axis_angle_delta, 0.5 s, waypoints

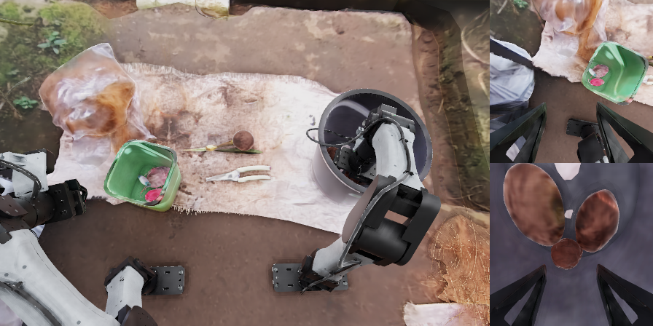R 259 -336 84, -14 5 -99, -41 -91 1, 72. L 173 331 266, 44 9 -89, 21 -98 1, 73. Camera 22 -28 850, 35 -3 -94, -2 -100 2

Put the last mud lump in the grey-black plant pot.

right position: 2.0 -0.5 19.1; rotation: -0.38 -0.90 -0.22 23.1; gripper: 7.4
left position: 0.0 0.0 0.0; rotation: -0.36 -0.24 -0.90 0.1; gripper: 7.3
